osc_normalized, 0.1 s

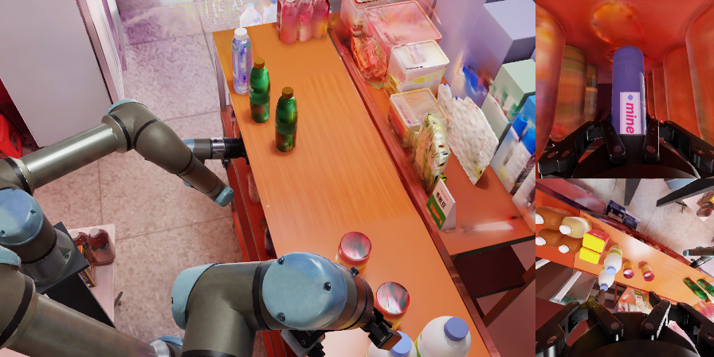R 381 -365 805, 49 2 -87, 0 100 2, 88. L 807 414 136, 89 -39 -22, 40 92 0, 60. Camera 79 -512 1539, 37 47 -80, 79 -62 0

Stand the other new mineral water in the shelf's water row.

[0.000, 0.000, 0.000, 0.000, 0.000, 0.000, -1.00, 0.001, -0.001, -0.005, 0.000, 0.000, 0.000, 0.55]
